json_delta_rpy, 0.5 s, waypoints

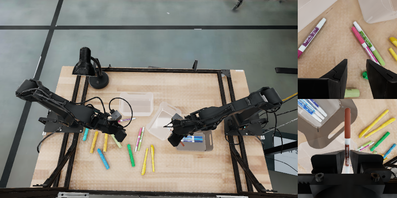R -86 -97 134, 0 45 -89, -75 60 30, 9. L -59 162 113, 12 -53 -84, -72 -63 30, 21. Camera -321 27 1023, 43 0 -90, 2 -100 1

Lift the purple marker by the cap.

{"right": {"position": {"x": -1.1, "y": -87.0, "z": -17.2}, "rotation": {"roll": -24.8, "pitch": -1.9, "yaw": 36.2}, "grip": 0.00}, "left": {"position": {"x": 55.4, "y": 68.3, "z": -50.1}, "rotation": {"roll": 30.2, "pitch": -9.8, "yaw": -33.0}, "grip": 0.24}}
